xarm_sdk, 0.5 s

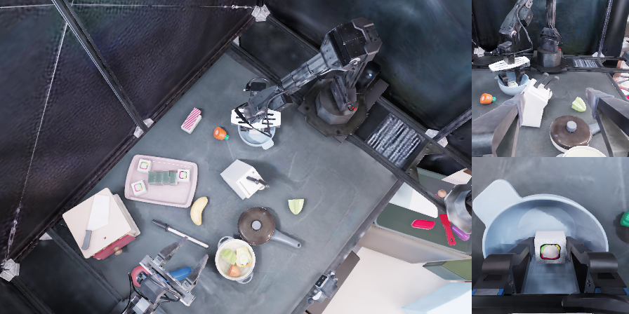R 150 -237 20, 4 -8 -100, 80 60 -1, 36. L 7 173 281, 2 -100 -1, -100 -2 9, 59. Camera -121 151 1301, 19 -21 -96, -75 -66 -1
right.set_servo_cartesian([150.0, -236.7, 19.9, -179.2, 4.8, 126.8])
right.set_gripper_position(521)
left.set_servo_cartesian([7.2, 173.1, 281.3, 93.7, -85.0, -2.5])
left.set_gripper_position(850)

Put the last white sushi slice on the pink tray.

right.set_servo_cartesian([154.4, -229.0, 70.8, -181.1, 4.0, 126.7])
right.set_gripper_position(250)
left.set_servo_cartesian([7.3, 173.1, 281.4, 92.8, -84.9, -1.5])
